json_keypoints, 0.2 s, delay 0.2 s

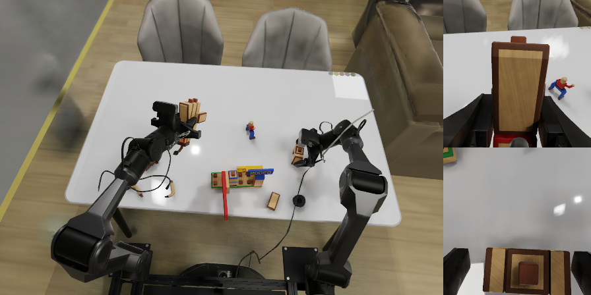R 428 -252 54, 7 50 -86, 99 -15 -1, 86. L 398 160 275, 83 -30 -48, -30 -95 7, 31. Camera -101 13 960, 51 4 -86, 7 -100 0
{"right": {"points": [419.7, -311.6, 157.9, 375.9, -243.7, 54.7, 480.2, -259.4, 54.0]}, "left": {"points": [298.7, 195.8, 332.1, 390.2, 135.6, 276.9, 405.7, 184.2, 273.1]}}

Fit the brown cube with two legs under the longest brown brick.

{"right": {"points": [422.4, -306.9, 143.5, 379.9, -239.0, 39.5, 484.9, -256.5, 39.7]}, "left": {"points": [298.8, 196.0, 332.1, 395.1, 150.7, 275.9, 401.2, 169.7, 274.4]}}
